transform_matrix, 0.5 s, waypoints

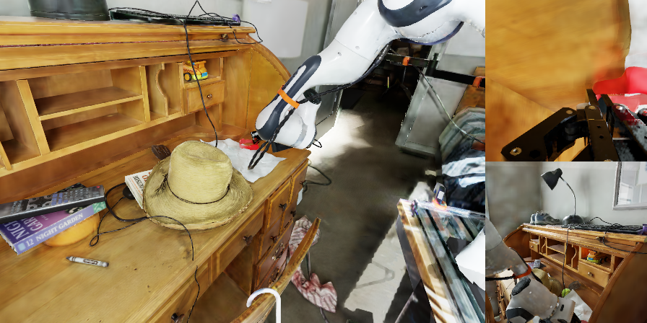R 599 -462 22, 54 -45 -71, 63 77 0, 4. Camera 385 461 439, 24 -84 -48, -95 -31 6
matrix: -0.552 0.634 0.541 0.599 0.451 0.773 -0.446 -0.462 -0.701 -0.003 -0.713 0.022; gripper: 0.004

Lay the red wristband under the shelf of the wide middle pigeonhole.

matrix: -0.549 0.634 0.544 0.598 0.447 0.773 -0.451 -0.462 -0.707 -0.004 -0.708 0.023; gripper: 0.000
